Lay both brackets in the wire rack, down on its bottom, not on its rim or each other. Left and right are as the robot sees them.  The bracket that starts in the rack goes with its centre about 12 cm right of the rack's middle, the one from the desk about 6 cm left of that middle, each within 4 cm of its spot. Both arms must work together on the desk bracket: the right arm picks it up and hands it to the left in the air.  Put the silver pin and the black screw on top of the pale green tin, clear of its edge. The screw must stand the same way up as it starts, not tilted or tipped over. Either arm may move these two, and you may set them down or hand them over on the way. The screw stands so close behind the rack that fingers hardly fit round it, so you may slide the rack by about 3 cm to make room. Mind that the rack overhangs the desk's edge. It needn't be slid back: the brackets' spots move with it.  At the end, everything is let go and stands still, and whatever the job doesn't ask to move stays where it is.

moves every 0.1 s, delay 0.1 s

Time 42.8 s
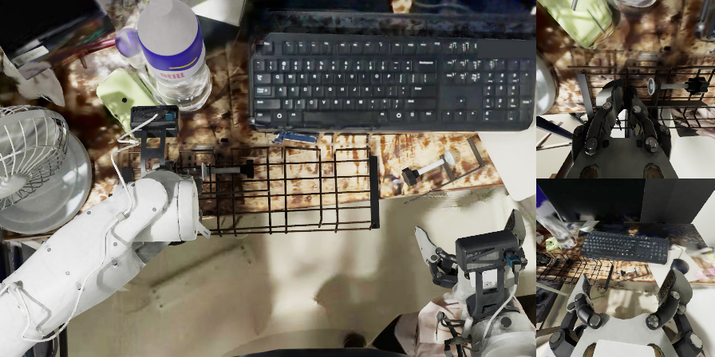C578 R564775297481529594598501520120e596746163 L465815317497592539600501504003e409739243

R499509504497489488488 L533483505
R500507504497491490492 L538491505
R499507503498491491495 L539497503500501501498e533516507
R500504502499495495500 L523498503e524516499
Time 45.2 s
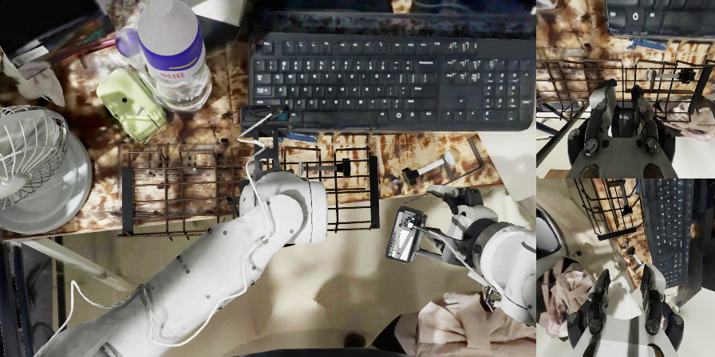C578 R560796303465582545520460589053e624741208 L501810316494592539600505503023e445753242

R497504505499492493491 L498494497
R498508504497489489492e498497526
R496510505496488488488e497496532 Le508506490
R499509507497487487492 Le511508488
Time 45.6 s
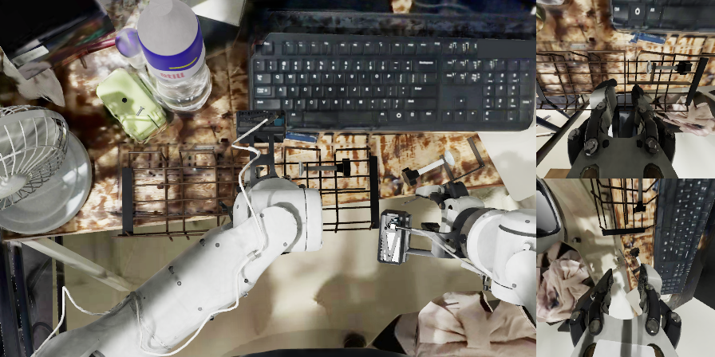C578 R559800304471589536501463593042e622742217 L500807314495591540600505503023e443754240

R498509506497487487488 L503501497
R496509506497487488492 L502500499
R496509506496487488481e495489535
R497510506496488487485e500475542 Le510505490
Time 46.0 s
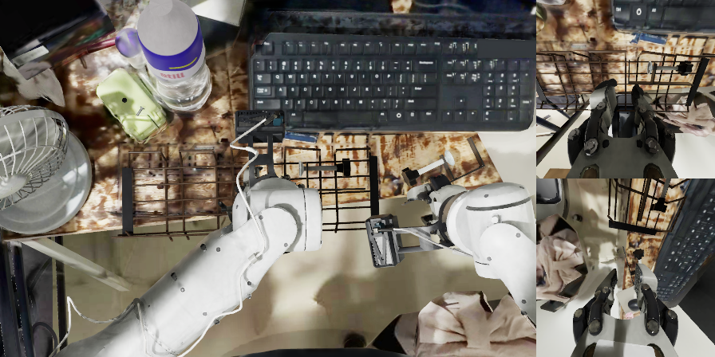C578 R558804305481595525477471593027e619742228 L500807314495592540600504503023e445756237

R500510507498489487491 Le513507487
R501509507499490490500 L502502497
R499507504499494494500e497484522 L501501498
R500506504499497497500
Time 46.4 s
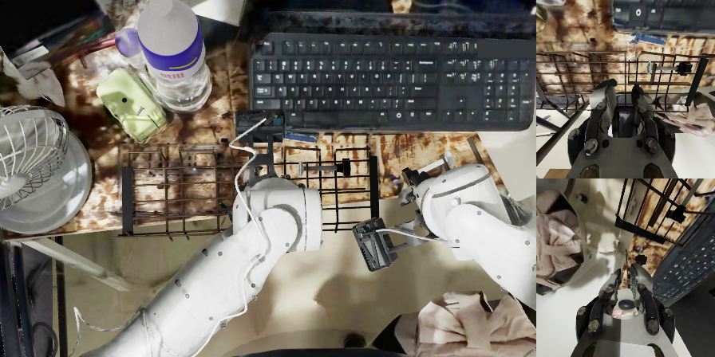C578 R557808307493598519460480589015e618735241 L500807314495592540600504503023e449757234

R500506504 Le510504491
R500507503500499499500 Le513505489
R499507501500499498500e499490510 L502502498
R498507500e499487513
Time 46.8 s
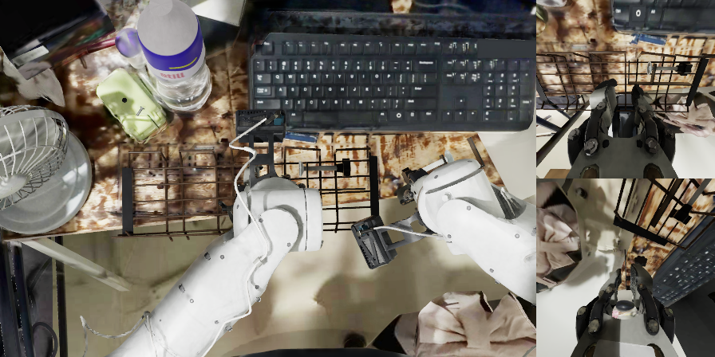C578 R557811308494598518458481589015e617733244 L500807314495592540600504503023e451758232

R501504503500498499500
R502502503 Le506502494
Le506502494
hold
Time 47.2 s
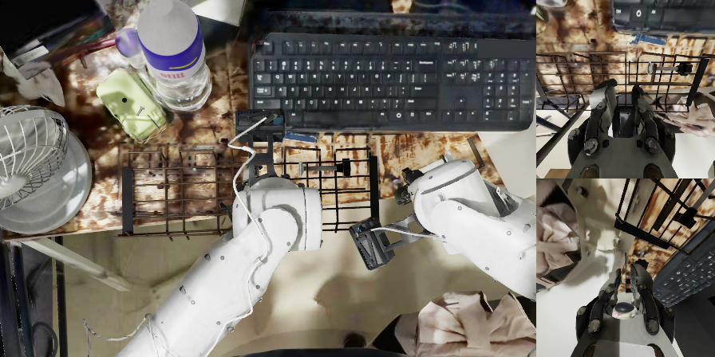C578 R557813309495598518456482588015e617730247 L501807314495592540600504503023e453758231

hold
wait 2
R500511502
R499519503
R500517500
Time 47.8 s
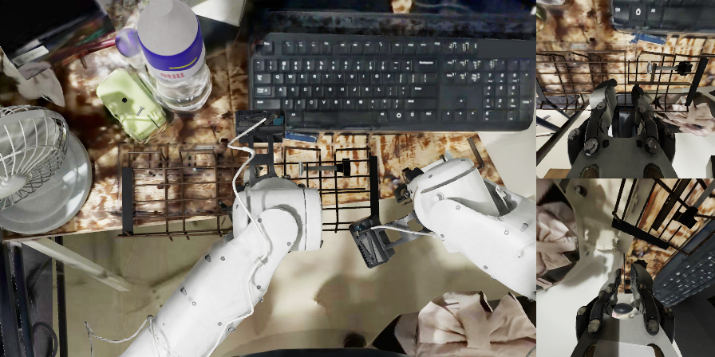C578 R557815310495598519456481588015e616730248 L500807314495592540600504503023e453758230

R499515499e496493509
R499514501e496491512
R501508502
R501502502
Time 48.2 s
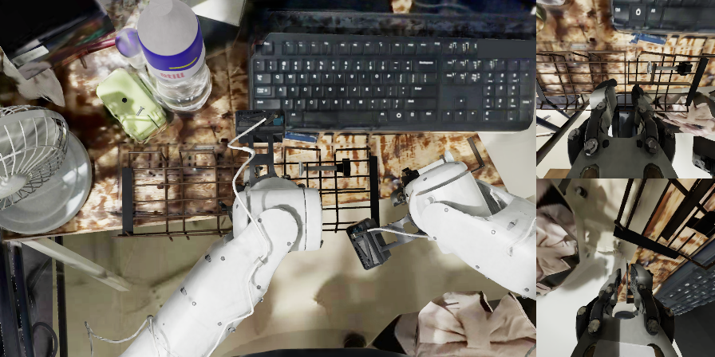C578 R557821310495598518456482588015e615730250 L500807314495592540600504503023e453758230

hold
R500500501500500500486
R500500501500500500486
R499500501500500500494
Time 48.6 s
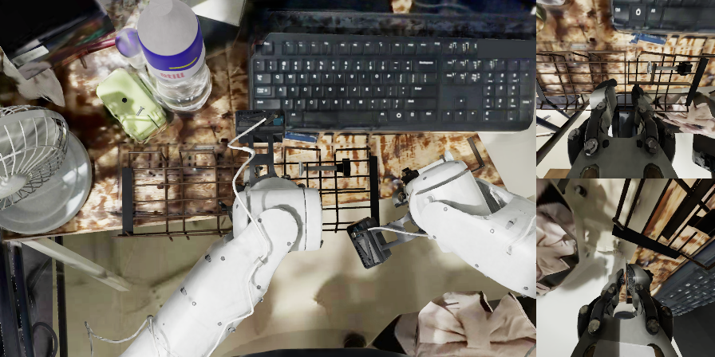C578 R557821310495598518456482588005e614730250 L500807314495592540600504503023e453758230

hold
hold
hold
R500490500
R500480500
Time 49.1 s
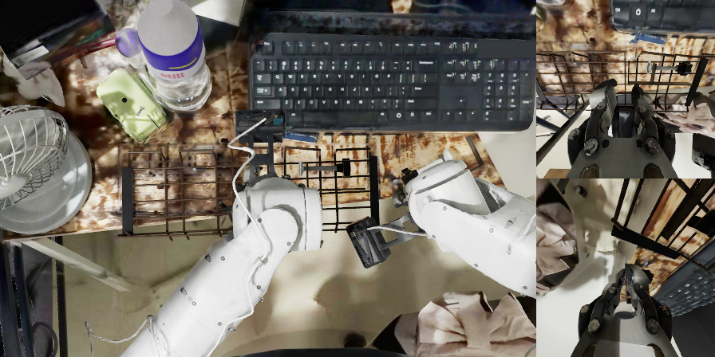C578 R557821310495598517456482588003e614729251 L500807314495592540600504503023e453758230

R500483502e505487504
R500493503e502490504
hold
hold
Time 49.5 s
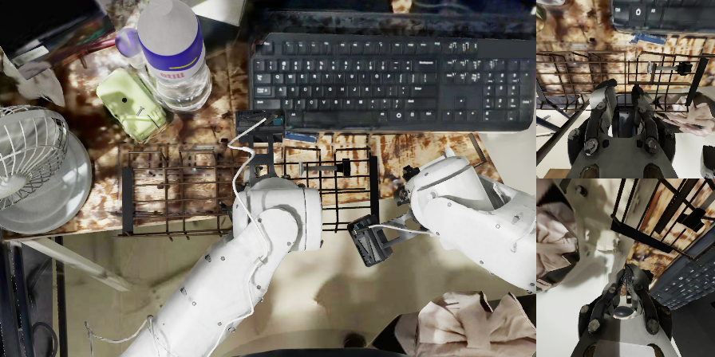C578 R557816310495598517456482588003e616726251 L500807314495592540600504503023e453758230

hold
R502485501501506505499 L495498500502505503500
R503470502502512509499 L491497501505511506500
R504464508503515510499 L489497500506513508500
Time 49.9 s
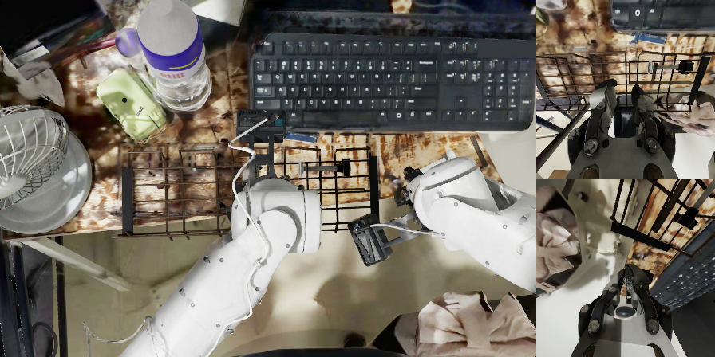C578 R557811310490598519465479591003e618724249 L499806314495590543600508496023e451759229

R501467509503515510499 L490497497506512509500
R499470511503515510499 L492496494506513509500e487505488
R497473512503515510499 L494497492505513508500e487505486
R495475514503514510499 L496498490505512507500
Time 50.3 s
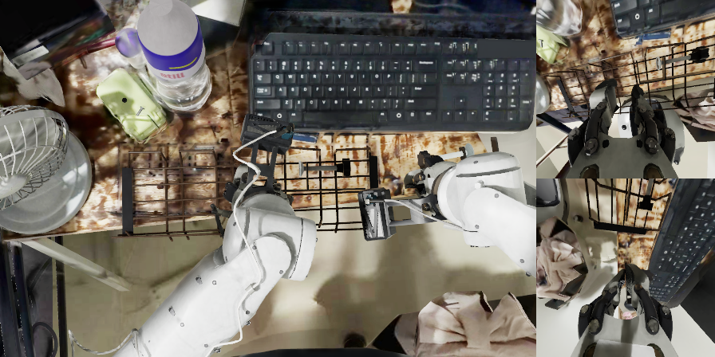C578 R556799314481595526490472595003e623721245 L495805313493585552596521479023e444760226

R494477515502514510499 L495497489506513508500
R492479516502515510499 L497496488506514508500
R490480517503515510499 L499496487505513508500
R488483517502514510499 L501496487505513508500e490503485
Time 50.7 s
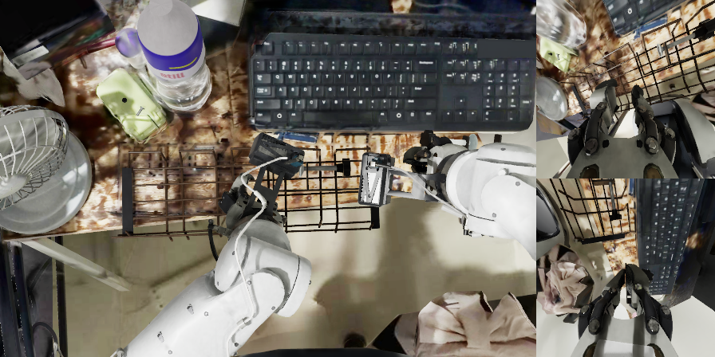C578 R553791320473590535515468594003e624720244 L493803308493580560587534465023e438761222

R486485516502514510499 L502495486506513508500e491503483
R484487516502515510499 L504496485505512508500
R483488515502514510499 L505496486505513508500
R481489514501514510499 L507495488505514508500
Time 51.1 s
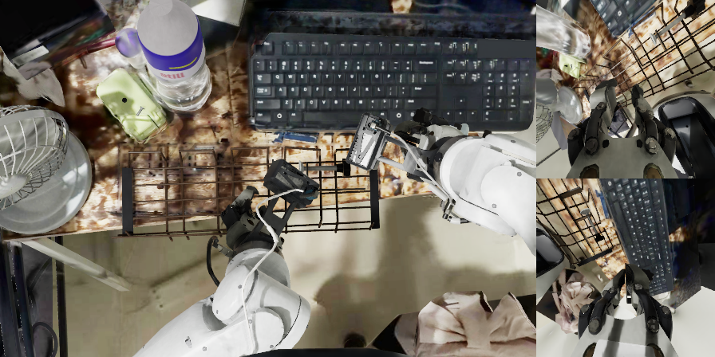C578 R548785326469585543537469588003e623721246 L494801304496574567577546455023e434762218

R480490514501514510499 L508495488505513508500e493501489
R478490513502514511499 L511493490506513508500e497502489
R478491512502514511499 L513494489505513508500
R476491509502514511499 L514493492505513508500
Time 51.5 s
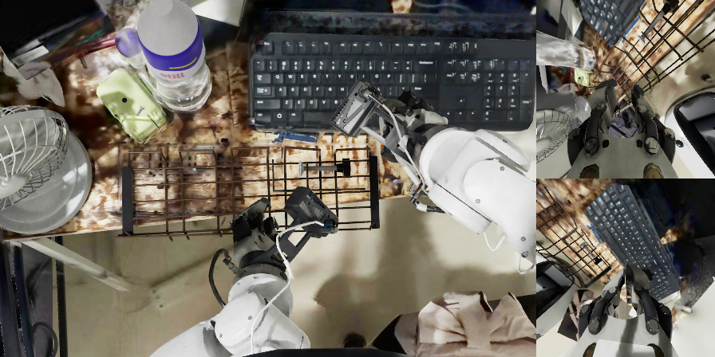C578 R541781332468579553559473576003e619725249 L497799300500568573561558446023e431762215

R474491507502514510499 L515492495505513508500
R473490504501514510499 L518490499506513508500e503501499
R472489502501513511499 L520490501506513508500e506502499
R471488500502513511499 L523491503505513507500
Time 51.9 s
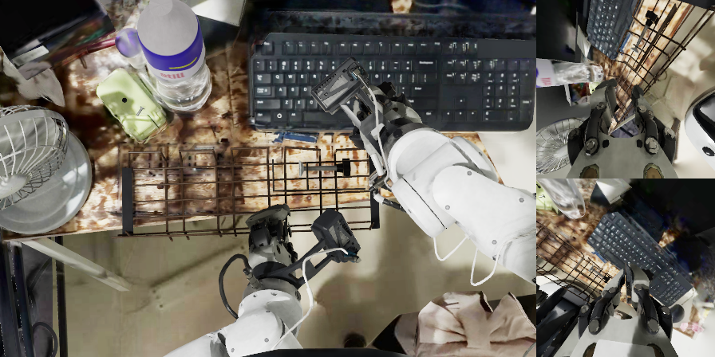C578 R531777336469572562578481560003e613730252 L504795299507562578542569442023e430762216

R471488497502514511499e478520504 L523490506505513508500
R470488493502513510499e477521503 L525488511506512508500
R473490490501511509499 L525489512505511507500e513500511
R479492491500507507499 L518491510504508505500e511500505
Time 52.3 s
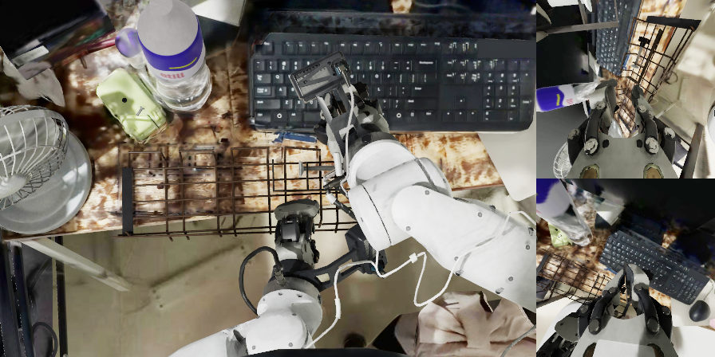C578 R519771335474565572592493539003e604736255 L515791302516556581521578442023e434761220

R485493492500505505499 L513494509502505503500
R488494493501505504499 L511495509502504503500
R489495493501504504499e487515495 L510494508502504502500
R490497493500503503499e487517493 L509496506502504502500
